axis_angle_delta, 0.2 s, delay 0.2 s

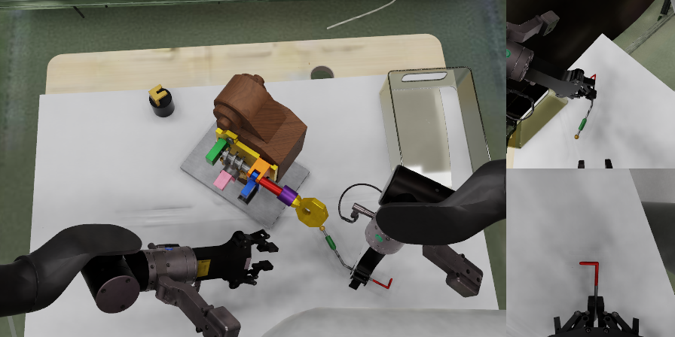R 239 -114 55, -22 12 -97, -84 48 25, 3. L 259 40 93, 16 -84 -53, -74 25 -62, 27. Camera 112 64 964, 32 -1 -95, -3 -100 0

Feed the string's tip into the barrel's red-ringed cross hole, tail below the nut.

right position: -0.1 1.8 1.6; rotation: 0.38 0.75 -0.54 16.2; gripper: 0.0
left position: -0.1 0.0 0.0; rotation: -0.76 0.64 0.06 0.1; gripper: 2.6
